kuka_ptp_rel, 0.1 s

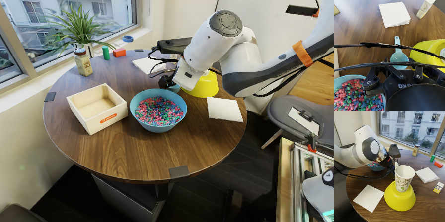R joints 12 10 -9 -125 -46 156 -106, 649 -1 25, 45 -31 -84, -55 -83 1, 78. Camera 423 491 396, 32 -66 -68, -86 -51 9

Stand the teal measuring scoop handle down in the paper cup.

PTP_REL {A1 -0.06, A2 0.07, A3 0.01, A4 0.05, A5 0.01, A6 0.03, A7 -0.04}
GRIP(78.2)
